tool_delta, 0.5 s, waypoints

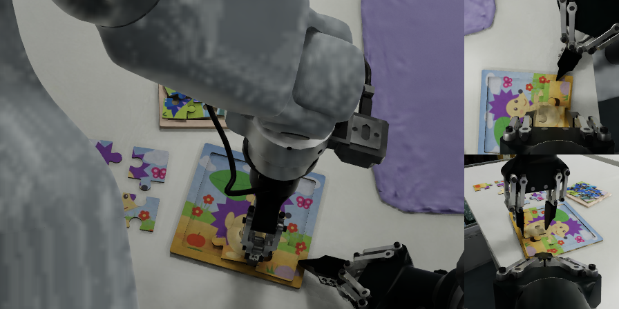R 171 838 382, -69 57 45, 55 0 84, 0. L 116 832 403, -1 100 -6, -17 -6 -98, 48. Camera 851, 9 85 52, 99 -11 0

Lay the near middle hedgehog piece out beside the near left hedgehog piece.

R498500500500499500500 L498501504500500500486
